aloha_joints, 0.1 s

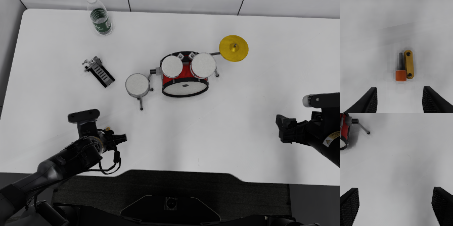R joints 10 60 -55 0 55 0, 268 -265 274, 56 11 -82, 16 -99 -2, 76. L joints -36 80 -30 28 35 -72, 222 229 72, 29 10 -95, 28 -96 -1, 45. Camera 100 16 864, 27 2 -96, 6 -100 0
[-0.632, 1.393, -0.526, 0.497, 0.613, -1.264, 0.46, 0.175, 1.051, -0.960, 0.001, 0.961, 0.001, 0.76]

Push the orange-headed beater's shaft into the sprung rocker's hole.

[-0.614, 1.409, -0.514, 0.507, 0.572, -1.273, 0.27, 0.175, 1.051, -0.960, 0.001, 0.961, 0.001, 0.76]
